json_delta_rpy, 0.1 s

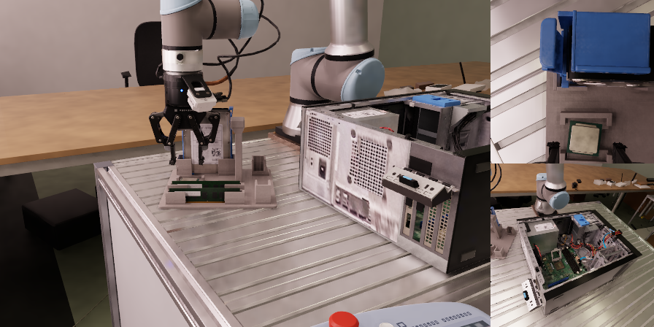R 172 -432 66, 0 0 -100, 46 89 0, 48. Camera 1002 -742 357, -83 45 -33, 47 88 0

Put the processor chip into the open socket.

{"arm": {"position": {"x": 0.2, "y": 0.3, "z": -2.8}}}
